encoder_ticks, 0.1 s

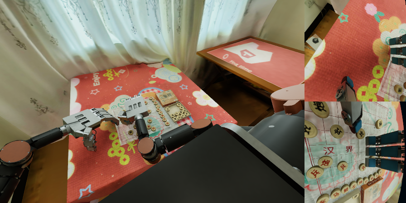R joints 137 -106 -3 56 -38 -93 -87, 568 -170 17, 3 -14 -99, -67 74 -12, 25, tips -99 -67 135, -94 -103 131, -68 -120 128, -42 -134 123. L joints -128 -91 -57 63 -74 -45 -115, 526 47 32, -3 24 -97, 78 -60 -17, 145, tips -104 36 147, -159 208 125, -127 221 126, -95 234 127. Torso joints 420. Base. Head -32 46. Camera 120 -32 613, 60 -36 -72, -52 -85 0
3602,847,2009,2688,1621,987,1060,25,-99,-67,135,-94,-103,131,-68,-120,128,-42,-134,123,587,1011,1403,2760,1209,1532,736,145,-104,36,147,-159,208,125,-127,221,126,-95,234,127,420,0,0,2048,1684,2571

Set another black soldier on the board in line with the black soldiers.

3610,847,2019,2708,1622,978,1038,30,-99,-67,135,-94,-103,131,-68,-119,127,-42,-134,123,587,1011,1403,2760,1209,1532,736,144,-104,36,147,-159,208,125,-127,221,126,-95,235,127,420,0,0,2048,1684,2571
